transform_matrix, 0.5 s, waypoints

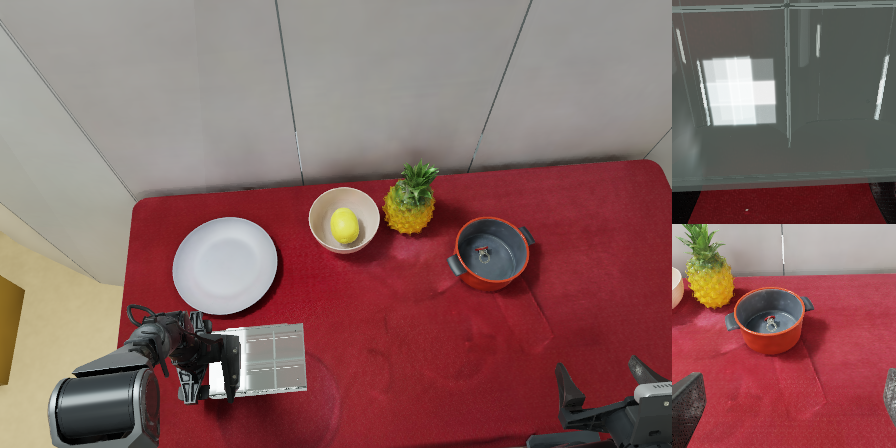R 122 -316 266, 89 0 -46, 0 -100 0, 100. L 233 312 22, -2 1 -100, -100 1 2, 92. Camera 7 54 1024, 45 -2 -89, -9 -100 -2
right matrix: 0.458 0.001 0.889 0.122 0.004 -1.000 -0.001 -0.316 0.889 0.004 -0.458 0.266; gripper: 0.100
left matrix: -0.011 -1.000 -0.019 0.233 -1.000 0.011 0.006 0.312 -0.006 0.020 -1.000 0.022; gripper: 0.092

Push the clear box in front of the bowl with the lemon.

left matrix: -0.136 -0.991 -0.009 0.242 -0.991 0.136 0.000 0.239 0.001 0.009 -1.000 0.021; gripper: 0.091
